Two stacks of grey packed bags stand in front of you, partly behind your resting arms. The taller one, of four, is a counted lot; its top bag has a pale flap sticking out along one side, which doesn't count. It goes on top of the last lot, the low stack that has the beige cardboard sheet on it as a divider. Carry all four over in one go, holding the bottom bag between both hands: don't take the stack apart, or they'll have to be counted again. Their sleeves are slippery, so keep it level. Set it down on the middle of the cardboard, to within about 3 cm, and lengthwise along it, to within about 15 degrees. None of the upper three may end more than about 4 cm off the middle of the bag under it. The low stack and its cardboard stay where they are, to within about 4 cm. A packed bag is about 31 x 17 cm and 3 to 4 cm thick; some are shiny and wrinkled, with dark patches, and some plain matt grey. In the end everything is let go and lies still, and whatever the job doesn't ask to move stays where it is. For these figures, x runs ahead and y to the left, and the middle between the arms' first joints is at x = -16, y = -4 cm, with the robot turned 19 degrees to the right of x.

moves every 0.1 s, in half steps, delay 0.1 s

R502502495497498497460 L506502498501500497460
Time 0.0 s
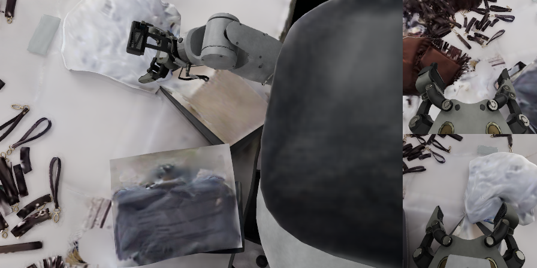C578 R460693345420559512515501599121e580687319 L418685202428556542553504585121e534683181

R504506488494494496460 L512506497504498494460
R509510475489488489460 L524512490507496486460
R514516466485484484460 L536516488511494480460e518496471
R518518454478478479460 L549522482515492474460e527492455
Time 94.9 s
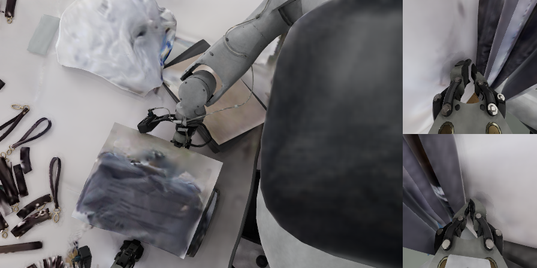C578 R479735280469568433530574561000e555659364 L452734226529569567528427563000e493650151

hold
R497502497500498500500 L502502504
R492502497500496500500 L501504508500498500500
R486500493 L503504512500496500500
R484500492498496501500 L505504511
R491500493 L505502507500498500500
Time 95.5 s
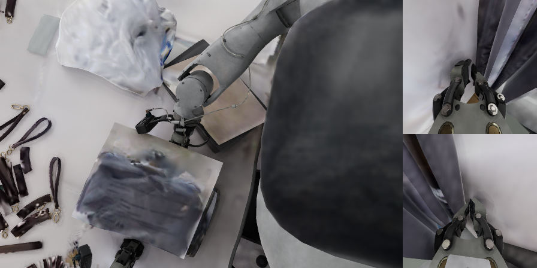C578 R478736280471568432529574561000e554659364 L452734227528569567527427563000e493650151

R489500494 L503502507
R488500492500496500500 L504502509498496501500
R487500490 L503504512
R485500491498496501500 L505504511501498502500
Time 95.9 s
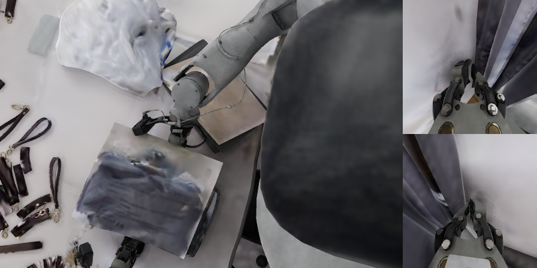C578 R476736279472568432528574562000e552660362 L453735229526569567526428564000e493650151

R491500493 L503504507
R491500493 L506504509
R491502489500498500500 L505504511500498500500
R488502487 L506504515
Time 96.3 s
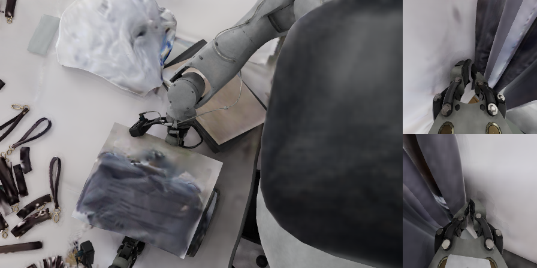C578 R474737278473567431527574562000e550660361 L453735230524569568525428565000e494651151

R492500490 L506504509
R494502491 L506504509
R495504489 L506506509
R495504487 L507506512
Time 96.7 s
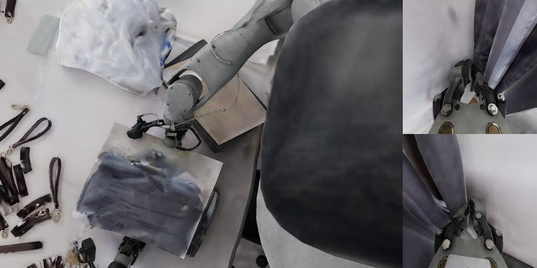C578 R473737277473567431527574562000e548661360 L453736232524569568525428565000e494651152

R495502489 L505504507
R498500494 L503502503
hold
hold
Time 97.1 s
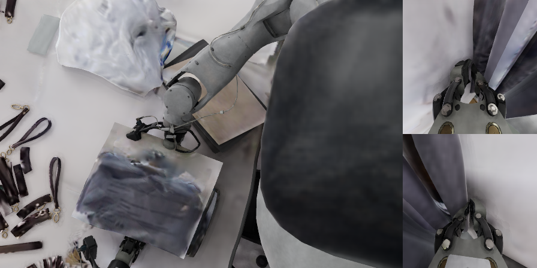C578 R473738276473567431527574562000e548662359 L454737233524569568525428565000e494652152

hold
R498498496 L502500504
R497498493 L503500507
R496498491 L504500509
R498496490 L504500509
R498494490 L504498509
R498492490 L504498509
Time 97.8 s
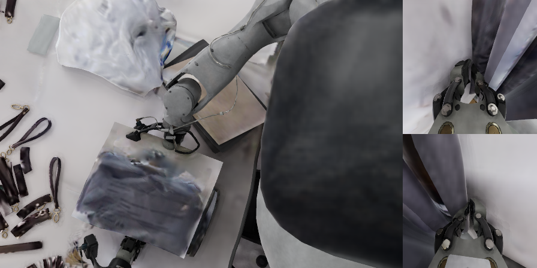C578 R472738275473568431527574562000e547662358 L454737234524569568525428565000e494652152

R499492487 L504498509
R499490487 L504496509
R498490486 L504496509
R500490485 L504496509
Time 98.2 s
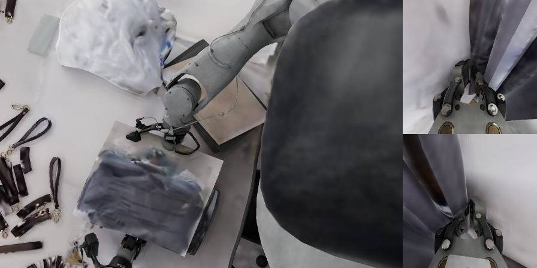C578 R472738275473568432527573562000e547662358 L455737235524570567525428565000e494652152

R500488485 L504496509
R500488485 L504496509
R500490485496496502500 L504496509
R500490485496496502500 L504496509
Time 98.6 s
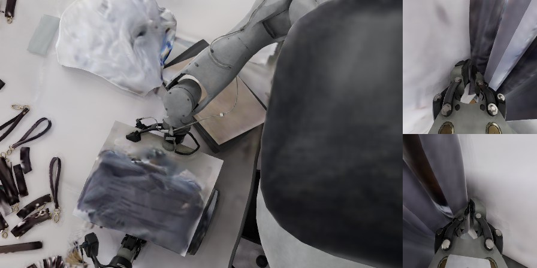C578 R472738275473569432528573563000e547662358 L455737235524570567525429565000e494652152

R498490486 L505496511
R500490485 L505496511
R500488485 L505494511
R500488485 L505494511
R500490485 L505494511
R498490486 L505496511
R498490486 L505496511
R500490485 L505494511
R500488485 L505494511
R500488485 L505494511
R498486479 L506494515
R498484473 L508492520
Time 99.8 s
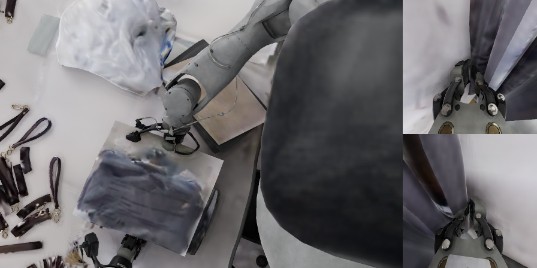C578 R472738275474569432527573563000e547662358 L455737235524570567525429566000e494652152

R496484469 L510492524
R497482467494498502500 L512490525
R497480467494496502500 L513488527
R501478465493496503500 L514486529
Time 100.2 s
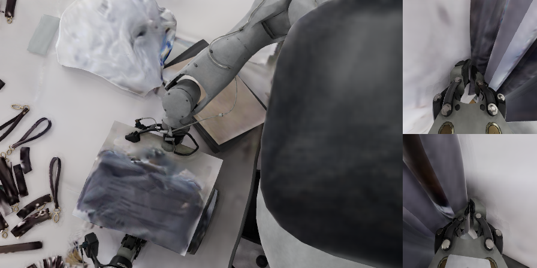C578 R472738275473570433528572564000e547662358 L454737235523571566524430567000e494652152

R501476465493496503500 L515486531506502498500
R502472462493496503500 L515484533506502498500
R502470462493496503500 L516482534508504499500
R503466460491494504500 L516478534508504499500
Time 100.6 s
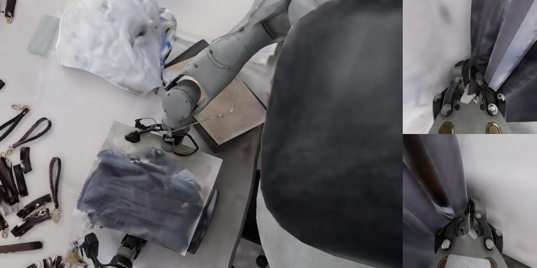C578 R472738275473570434529571564000e547662358 L455737235522572565524431568000e494651152

R503462460491494504500 L517476536508504499500
R501460459491494504500 L515474537510504498500
R498458458489494505500 L513472538511504500500
R498458458489494505500 L513470538511504500500
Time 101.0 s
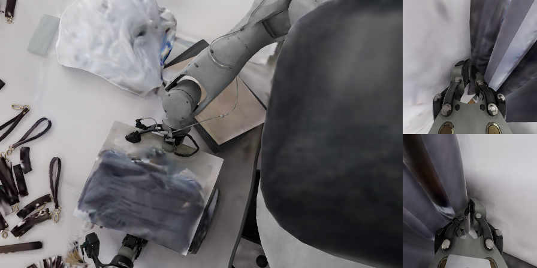C578 R472738275474571435529570565000e547662358 L455737235522573565524432569000e494651151

R498456458489494505500 L512470540510504498500
R498458458489494505500 L512470540510504498500
R498458458489494505500 L513470542510504498500
R498460458489494505500 L513470542513504499500
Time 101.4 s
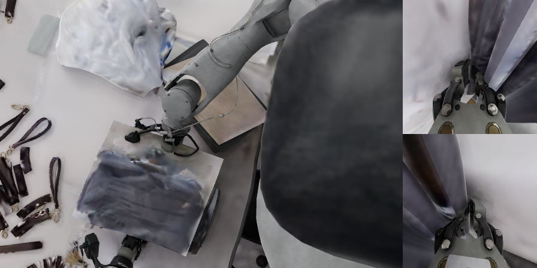C578 R472736275474571435529570565000e547661359 L455736235522573564523432570000e494650150

R498460458489494505500 L513470542513504499500
R498462458489494505500 L515472542513504499500
R500462457489494505500 L515474542512504497500
R500464457489494505500 L515474542512506497500
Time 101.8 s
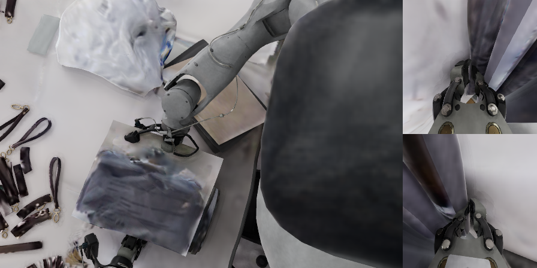C578 R472736275474571435529570565000e547661359 L455735235522573564524432570000e494650150

R498464458489494505500 L515474543512506497500
R498464458489494505500 L514476544513504499500
R498464458489494505500 L513476542513504499500
R498464458489494505500 L513476542512504497500
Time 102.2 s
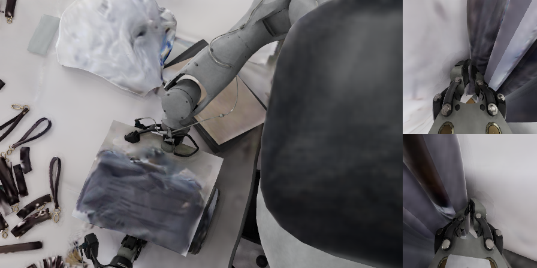C578 R472736275474571435529570565000e547661359 L455735235522573564524432569000e494650150

R500464457489494505500 L515476542512504497500
R498464458489494505500 L513476542512504497500
R498464458489494505500 L513476542512504497500
R498464458487494505500 L513476542512504497500
R498464458487494505500 L513476542510504498500
R499462460489496505500 L514474544511504500500
R501460461489496505500 L517470547513506499500
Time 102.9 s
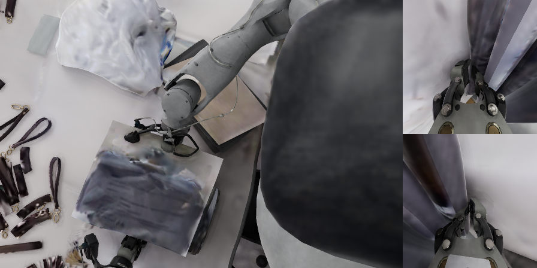C578 R472735275474571435529570565000e547661359 L455735235522574564523432570000e494650150

R505452464489496505500 L520462550513506499500
R505446465489496505500 L521456552512508497500
R508438471488496507500 L521448556512508497500
R508432473488496507500 L521442558513508499500
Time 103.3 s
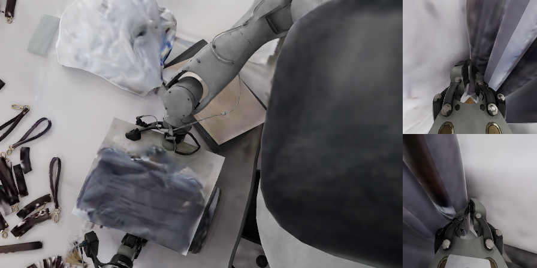C578 R473733276473571436530570565000e548660361 L456733236523574564524432570000e494649149

R513428478489498505500 L525434561513508499500
R514424477489498505500 L525430561512510497500
R514424481490498506500 L527430562514510497500
R515426483490498506500 L528430564514510498500
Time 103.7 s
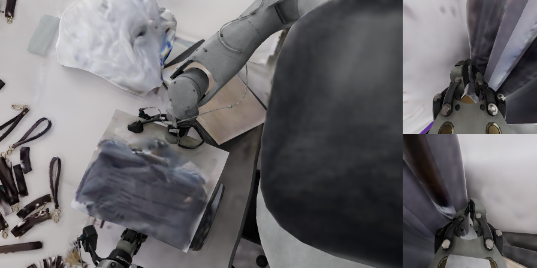C578 R476725279471571436532570564000e553656365 L457726240524574563526433569000e493647149

R521430487490498506500 L532434567513510499500
R522432491490500506500 L534436568512512497500
R528440495489500505500 L538444573512514497500
R528448499489500505500 L540450577512514497500
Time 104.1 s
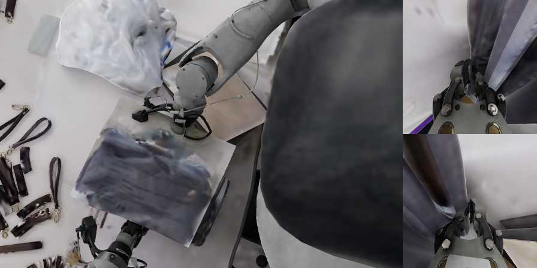C578 R480718284468571437534571562000e559652370 L459718245526574562528432568000e492646149

R531458502491502504500e543484515 L543458580512514497500
R533464502491502506500e545484514 L545464579512516497500e490524534
R534470504491502506500 L547470578512516497500e490528539
R532472504489502505500 L548472580512514497500
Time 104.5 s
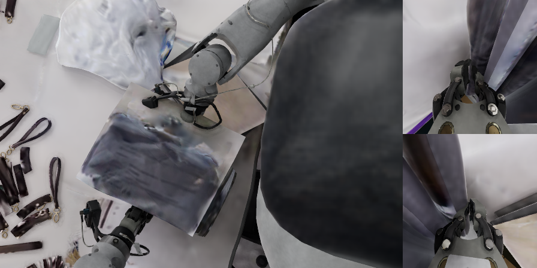C578 R485715291465571439537570561000e568647373 L463715254530573561532432566000e490648153

R532472504489502505500 L547474578511514495500
R532472504491502506500 L546474576509516496500
R529472503491502506500 L546476576509516496500
R529470503490502506500 L547476574509514496500
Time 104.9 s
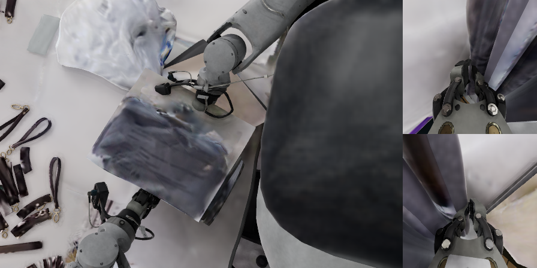C578 R492715299461571441540570559000e576640376 L468715263533573560535432564000e488651159

R529470503489502505500 L546476572509514496500
R529472503491502504500 L546476572509514496500
R527474502491504506500 L546476572509514496500
R527474502491504506500 L548476571509514496500
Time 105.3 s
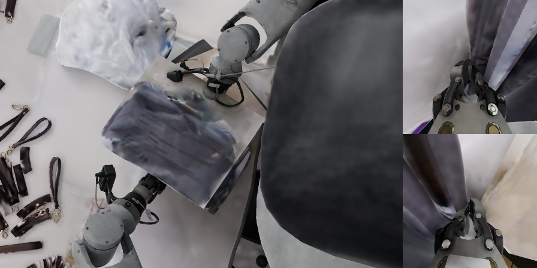C578 R498715307458571443543571556000e583632378 L472715272537573558539431561000e486653166

R527474502491502506500 L550478570509516496500
R525474503491502506500 L550478570509516496500
R525474503490504506500 L549476568507514497500e498520555
R525474503490504506500 L549476568507514495500e500520554
